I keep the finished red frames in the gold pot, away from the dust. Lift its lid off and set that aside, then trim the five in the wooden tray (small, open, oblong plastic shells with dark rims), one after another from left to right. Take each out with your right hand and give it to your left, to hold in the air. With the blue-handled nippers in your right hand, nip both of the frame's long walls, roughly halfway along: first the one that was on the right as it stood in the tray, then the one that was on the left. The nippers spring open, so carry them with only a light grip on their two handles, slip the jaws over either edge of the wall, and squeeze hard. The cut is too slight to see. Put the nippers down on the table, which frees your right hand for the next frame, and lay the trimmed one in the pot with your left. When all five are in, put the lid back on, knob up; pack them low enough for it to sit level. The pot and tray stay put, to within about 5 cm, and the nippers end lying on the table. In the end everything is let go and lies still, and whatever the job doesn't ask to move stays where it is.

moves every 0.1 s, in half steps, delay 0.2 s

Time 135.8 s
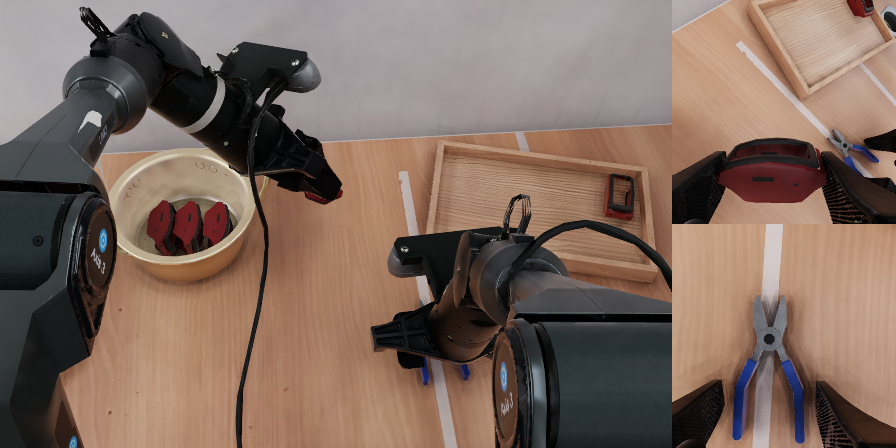C551 R530672345493597523599504513065 L496642378558581511563464432062

R521444513 L473490511517516515500
R537456522504504496500 L473492511515516515500
R552462533506508496500 L471492513517516517500
R564458547508510496500 L467492512519520519500
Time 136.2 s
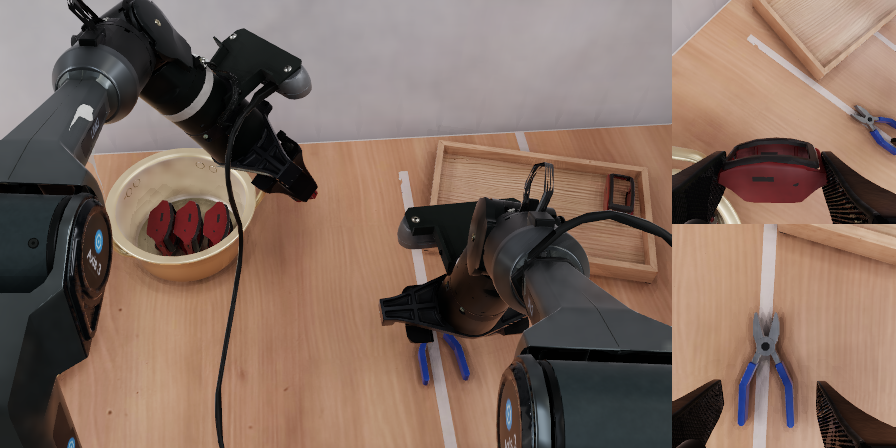C551 R532663348493597524599504511065 L491641379551585512558476423062

R550470537506508496500 L473494511515516515500
R552486537504508496494 L473494513515516515500
R558500543504510498494 L471496513515518517500
R570502552504512498488 L465496512517520521500
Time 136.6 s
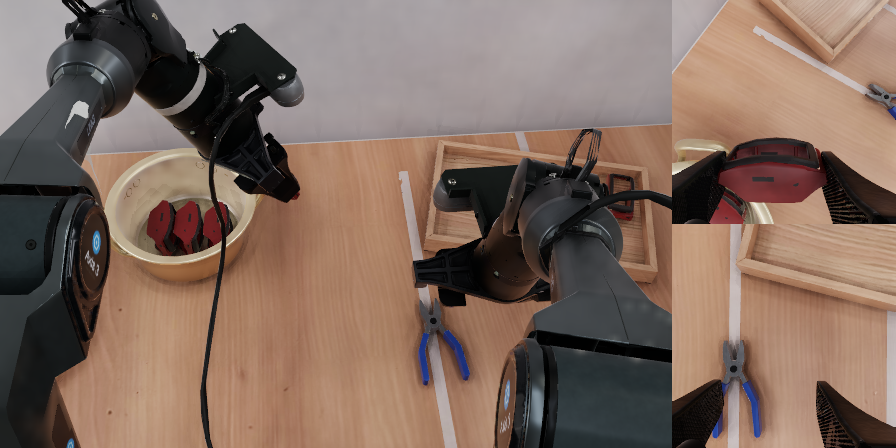C551 R541657355496596529600502506063 L487641379546588513552485416062

R556502543506510498488 L471496513513516517500
R558502547508510498488 L471498513511516517500
R563502553508510498494 L469500512511518519500
R573504562510512498500 L465504512513522521500
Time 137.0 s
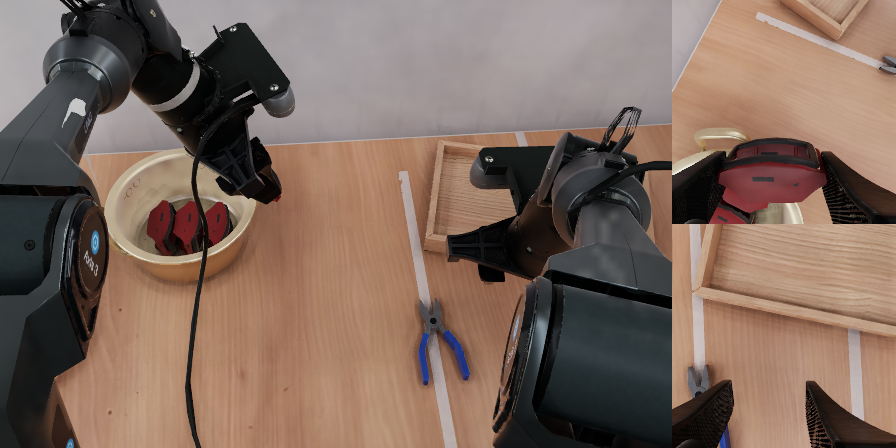C551 R550657361498596530600502501047 L482641380539591514544495411062

R560502549510510498500 L471506511509516516500
R560502549510512497500 L469508512507516518500
R565502553508512496500 L467512514507518520500
R575504560510514497500 L463516514507520524500
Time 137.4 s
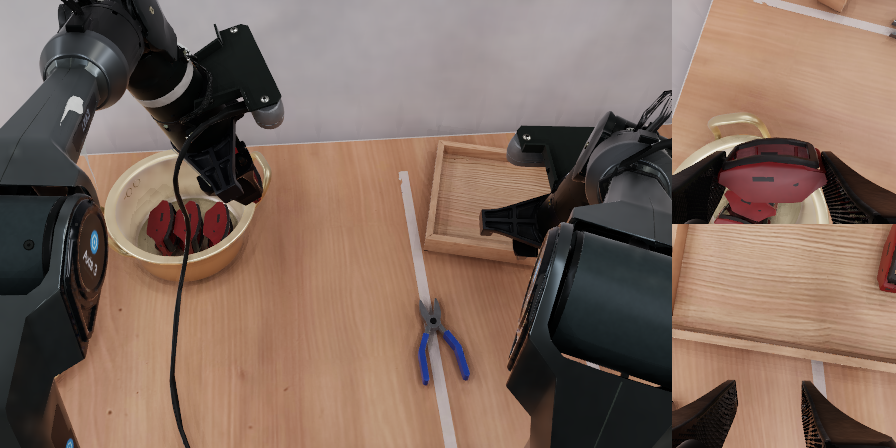C551 R559658369499594533600503495045 L478642381532594515535503406062

R560502547508512498500 L471518513505518518500
R560502547508512498500 L471520513503518520500
R566502551508512496500 L469520514503518520500
R571504554508512496500 L465522514503520522500
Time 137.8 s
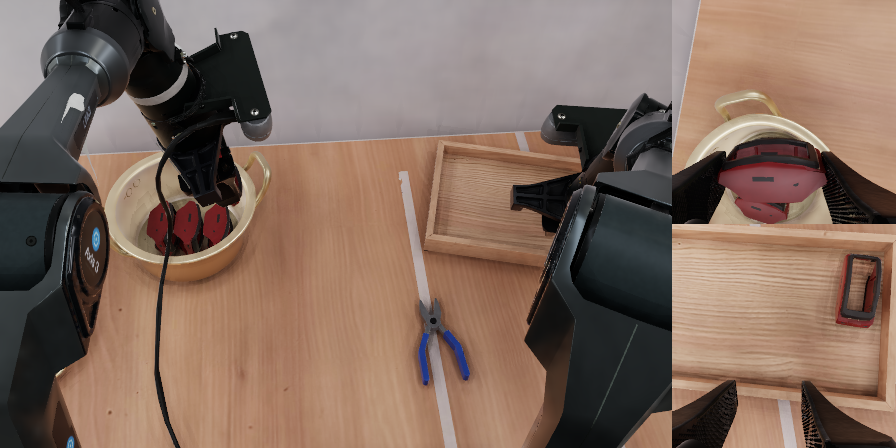C551 R568659377502593536599503489045 L473644381523596514525508404062

R560504543508512498500 L473520513503516518500
R554504539508510498500 L477518513503514518500
R548502534506510498500 L481516513503514516500
R544502532506508498500 L483516513503514514500
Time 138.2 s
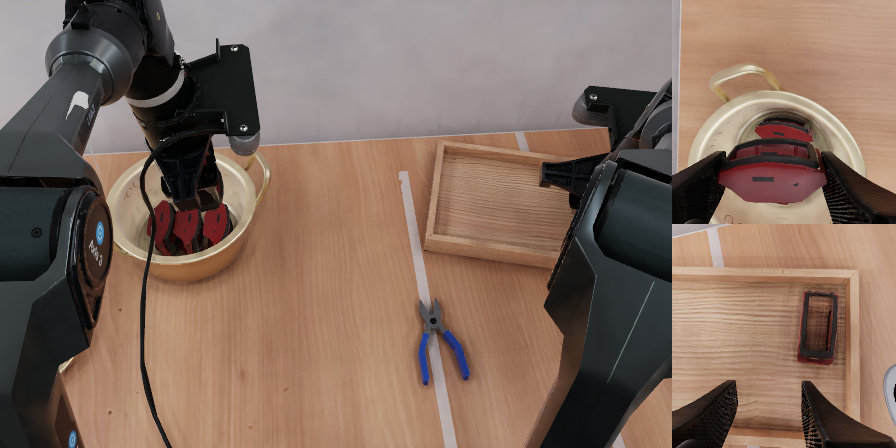C551 R577659385504592539599503483045 L468646382514598513516510402062

R539502526504508498500 L487514513503512512500
R531502520504506498500 L491512514503510510500
R527502515502506498500 L495510514504508508500
R523502511502506500500 L497510514504508506500
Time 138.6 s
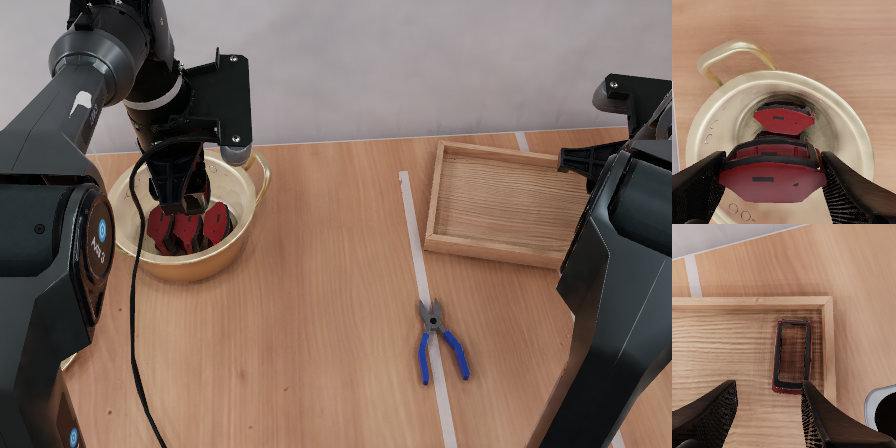C551 R583660390506591541598503481045 L465648382508599511510510401062

R523504511502506500500 L497510514506508506500
R524504509502506500500 L497510516506508506500
R522504509502506500500 L497510516506508506500
R518502507 L499512512504508506500
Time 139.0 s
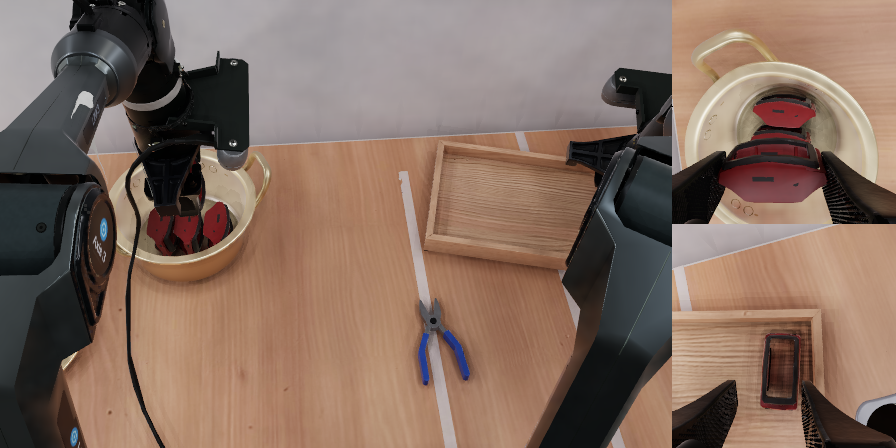C551 R586660392507591542598503479045 L464648382506599512508511401062

R514502505 L502512510502506504500
R510502502 L503510510
R508502500 L503510510
R508502498 L503508510
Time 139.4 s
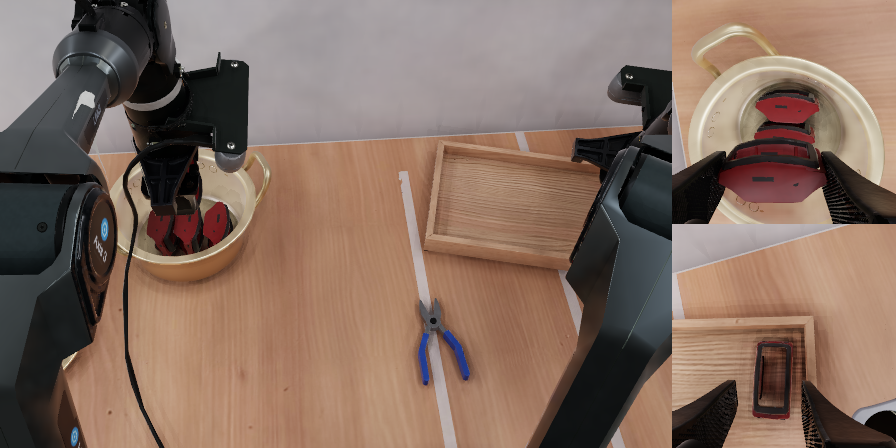C551 R587660393507590542598503478045 L463649382505599512506512401063

R508502498 L503508510
R506502500 L503506510
L502502508
L502500506
